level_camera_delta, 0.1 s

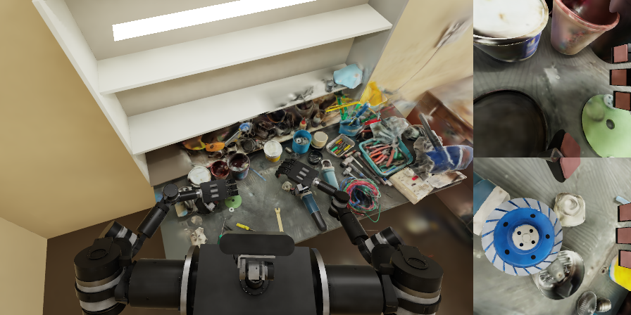R 278 1379 708, -81 54 -21, -5 29 96, 92, tips -31 89 164, 11 185 206, 6 210 182, 8 230 153. L -127 1416 649, 49 78 -39, -48 -14 -87, 88, tips -29 -94 161, 5 -188 192, -5 -212 168, -5 -229 137. Camera 1467, -2 84 55, 100 2 0

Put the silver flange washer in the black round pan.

R500500500500500500499t500500500i500500500m500500500r499500500 L503503528500498500499t500500500i500500500m501500500r500500500
